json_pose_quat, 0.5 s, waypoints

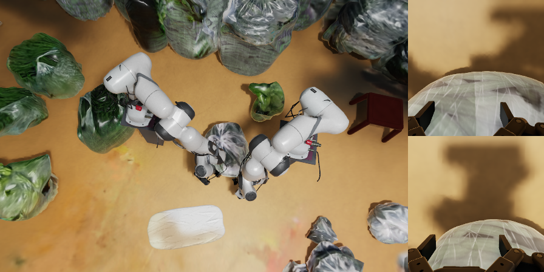R -238 -247 98, 46 10 -88, -33 94 -7, 88. L -228 -38 146, 28 -22 -93, 53 85 -4, 88. Camera -595 -11 1901, 32 5 -95, 20 -98 2
{"right": {"position": [-0.238, -0.247, 0.098], "rotation": [0.245, -0.172, 0.954, 0.008], "gripper": 0.088}, "left": {"position": [-0.228, -0.038, 0.146], "rotation": [0.169, 0.265, 0.947, -0.068], "gripper": 0.088}}

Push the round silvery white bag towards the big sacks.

{"right": {"position": [-0.211, -0.235, 0.107], "rotation": [0.269, -0.165, 0.949, 0.012]}, "left": {"position": [-0.198, -0.043, 0.145], "rotation": [0.189, 0.257, 0.946, -0.062]}}
